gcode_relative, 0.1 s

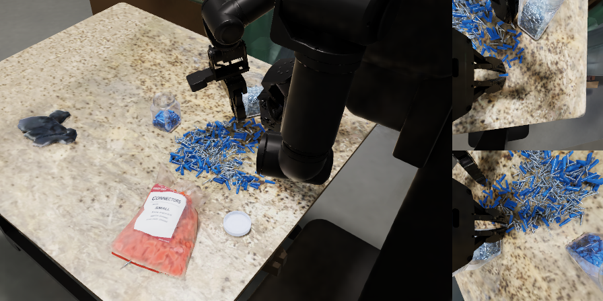R 387 -101 15, -8 -13 -99, 83 -55 0, 10. L 217 -79 15, 1 -30 -96, -100 -2 -1, 14. Camera -206 730 898, 43 -56 -71, -79 -61 0

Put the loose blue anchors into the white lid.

T1 G91 G1 X0.5 Y0.0 Z0.0 A-0.1 B-0.2 C0.1 S0.4
T2 G91 G1 X-0.5 Y-0.3 Z0.2 A-0.1 B0.1 C-0.1 S6.2
